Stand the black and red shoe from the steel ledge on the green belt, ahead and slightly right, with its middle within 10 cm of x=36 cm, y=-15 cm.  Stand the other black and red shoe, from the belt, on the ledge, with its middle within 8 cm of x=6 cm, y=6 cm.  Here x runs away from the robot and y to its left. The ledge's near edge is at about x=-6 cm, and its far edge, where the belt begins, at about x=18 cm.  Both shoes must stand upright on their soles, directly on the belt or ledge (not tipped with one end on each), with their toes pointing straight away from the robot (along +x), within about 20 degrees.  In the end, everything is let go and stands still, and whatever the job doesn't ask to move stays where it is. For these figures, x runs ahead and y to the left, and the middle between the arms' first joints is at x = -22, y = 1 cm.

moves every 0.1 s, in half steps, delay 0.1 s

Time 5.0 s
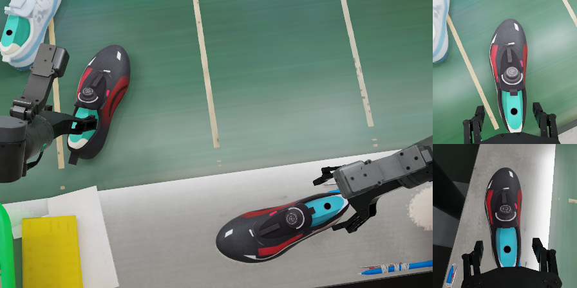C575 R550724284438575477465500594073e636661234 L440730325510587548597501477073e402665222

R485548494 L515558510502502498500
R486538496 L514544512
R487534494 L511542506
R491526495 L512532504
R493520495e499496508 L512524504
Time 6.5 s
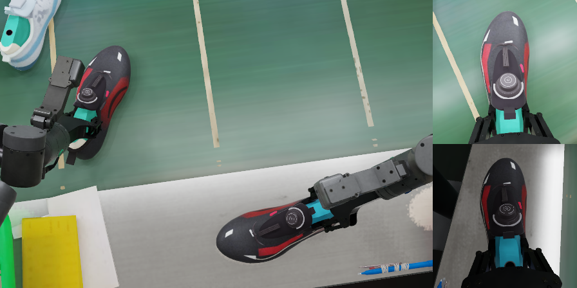C575 R546738281438575477466501594037e634663237 L443745328512586549597500475038e405667225

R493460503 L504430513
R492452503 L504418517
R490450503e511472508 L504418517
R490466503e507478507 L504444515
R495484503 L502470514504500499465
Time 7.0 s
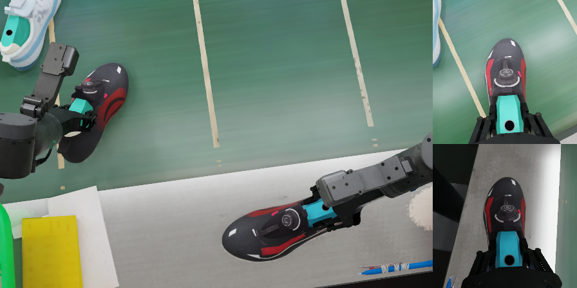C575 R545729281438575477466501594034e636659237 L443731328512586549597500475028e403664225

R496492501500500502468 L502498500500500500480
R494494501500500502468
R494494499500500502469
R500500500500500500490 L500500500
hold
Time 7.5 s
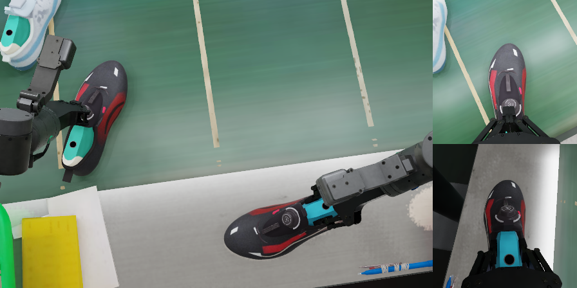C575 R545729281438575477466501594032e636658238 L443729329512586550597501475000e403664225

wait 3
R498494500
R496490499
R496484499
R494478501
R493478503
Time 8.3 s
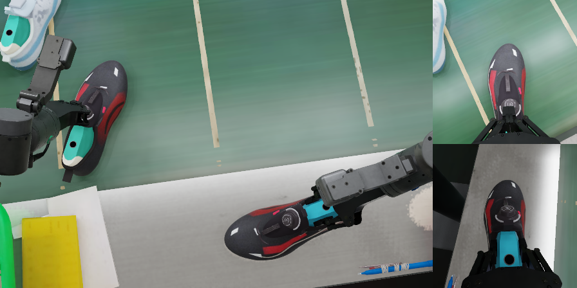C575 R545728281439575477466501594032e636657238 L443729329512586550597500475000e403663225

R493480503e505482505
R496486501e505484505
R498492502
R496494501
R496494501
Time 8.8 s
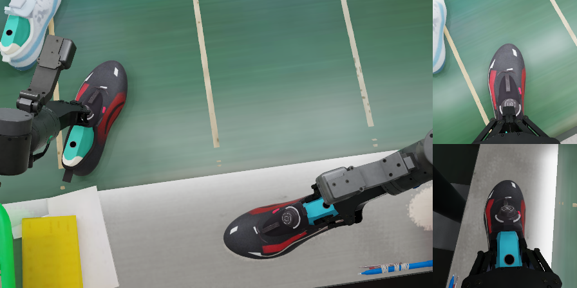C575 R545725281438575477467501594032e637655239 L443729329512586550597500475000e403663225

R496494501
R496496499
R496496499
R496496499
R496496499
R496496499
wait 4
L497496492500500500540
L496492483500500500540
L496490475500502500540
L496492469500502500540
L495496465500502500531
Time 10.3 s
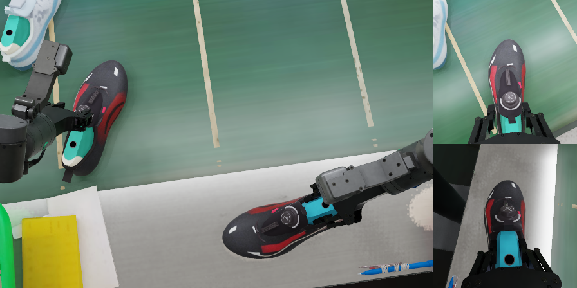C575 R544725281438575477466501594032e637655239 L442728327512586550597501475041e401662223

L495500465500502500518e479474475
L497506467500502500506e483474477
L494508469
L500528484
L505552497
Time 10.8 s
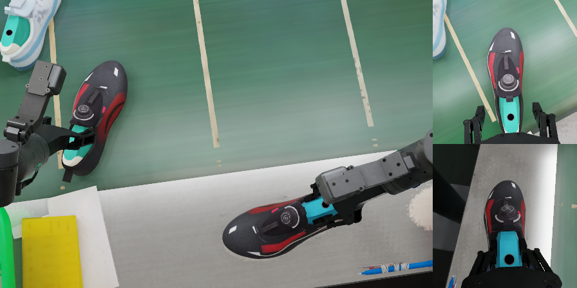C575 R544725281438575477466501594032e637655239 L440729319513585551597501474071e397658216

L508566503
L514566504
L512556504
L512548504
L512534504
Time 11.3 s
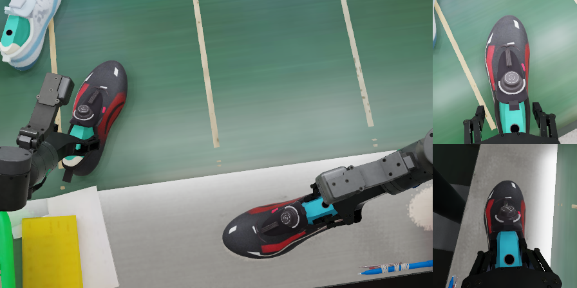C575 R544725281438575477466501594032e637655239 L440742320512585550597501474071e399662218

L512526502
L512514500498502498460
L510508499498502498460
L508504501500500500460
L504504501500500502460
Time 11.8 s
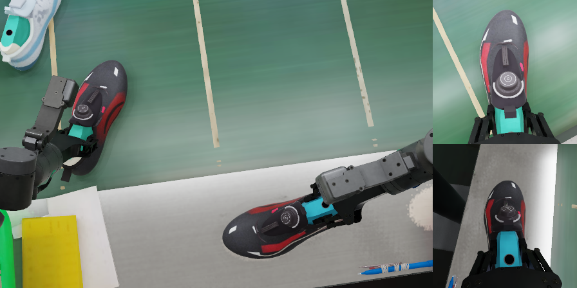C575 R544725281438575477466501594032e637655239 L441746320514586550596500474041e401664219

L506504499500500500461
L506504499498500500461
L506504499498500500462
L506498499
L506494501496502501490
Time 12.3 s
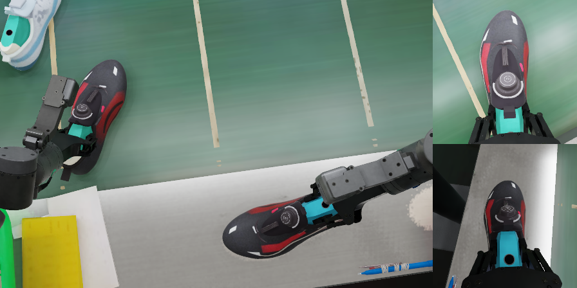C575 R544725281438575477466501594032e637655239 L441746320513586550597500474039e401664219

L508484503493502503490
L511476510494500501490
L512464516494500501490
L511458522494502501490
L513456524496502501490
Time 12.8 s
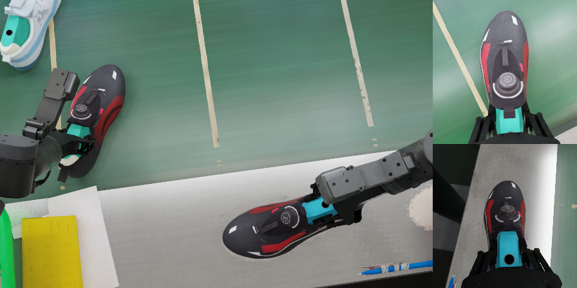C575 R544725281438575477466501594032e637655239 L440744319511590543597501474038e401663222

L513458522496500501490
L513462520496500499490
L511464520496500499490
L510470518e502474527
L512472518500502500490e498468526
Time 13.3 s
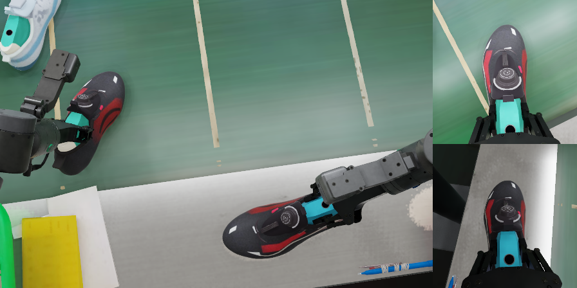C575 R544725281438575477466501594032e637655239 L441736322510593536597500474037e403662227

L504480513
L496486512
L503490508
L503492508
L503492507
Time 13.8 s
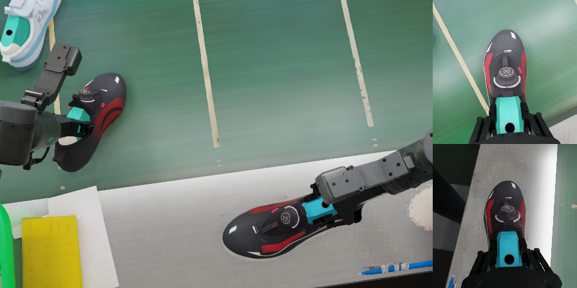C575 R544725281438575477466501594032e637655239 L442734323510593535596500474036e403658230

L505492507
L505492507
L503492507
L503492507
L505492507
L505492507
L505492507
L503492507
L505486507
L505480505
L508474503
L506470503e491472505
L501472504e491468505
L497474506
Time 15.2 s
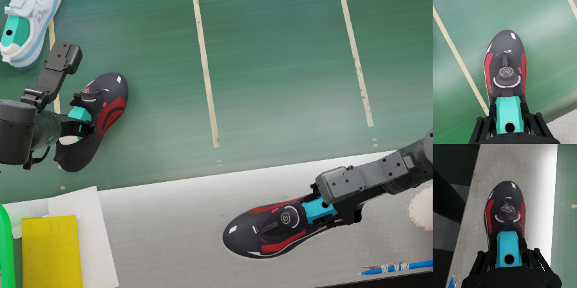C575 R544725281438575477466501594032e637655239 L443731322510593535596499474036e402656230

L499482504
L504490503
L501492504
L501492504
L501492504
L501492504
L501492504
L501492504
L499494504
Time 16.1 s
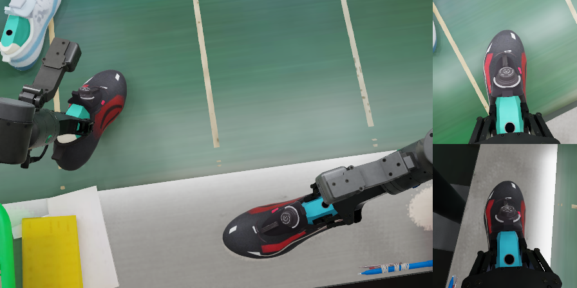C575 R544725281438575477466501594032e637655239 L443729322510593536596500473036e401654230

L499496504
hold
hold
R499500522502516500490 L511494494500496500490
R496502544502532500490 L520492485500494500490
R498502552500538500490 L536490473500494500490
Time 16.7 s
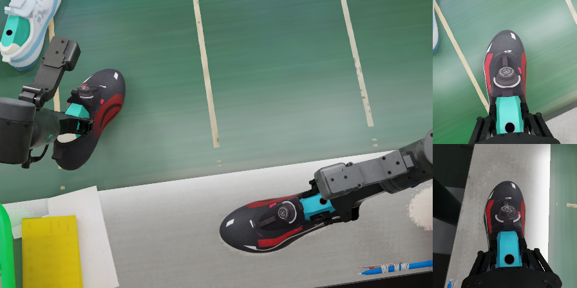C575 R543725283437575480470500596032e637655238 L443728322509593536597501475036e401654230

R499504550498538500490 L539490467500492500490
R498504552500538498490 L546486462500490500490e494488497
R498504554500538498490 L551484457500488500490e496486499
R497502550500536500490 L553486453500490500490
R495502550500536500490 L555488454502490500490
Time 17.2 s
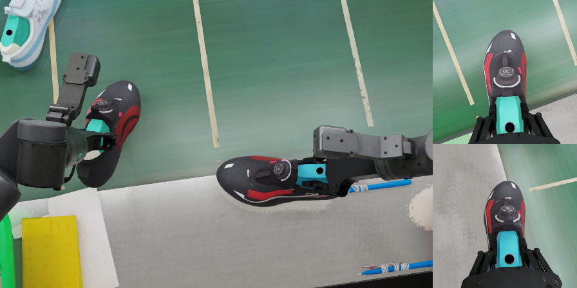C575 R542725298434575504506500600032e638656237 L453724314506593536599500485036e401653230

R496500530500522500490 L537494467500494500490
R496500530502522500490 L544498464498494500490
R494502542500532500490 L555498458500488500490
R497500534500522500490 L552500463
R493498531500522502490 L552502461498496500490e511496522
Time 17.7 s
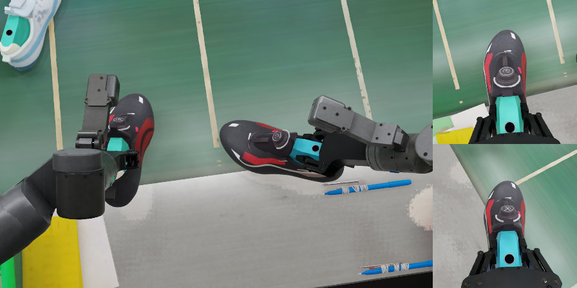C575 R541725309438575523534500594032e636660236 L465721304501593538600500496036e402654231

R496502544500532500490 L551502457498488502490e516496531
R497500534502522500490 L549500467
R493498531502520500490e481538495 L547500467500496500490
R496500544502530500490e470552496 L552500459502490500490
R495498536502524500490 L552502463e518466541
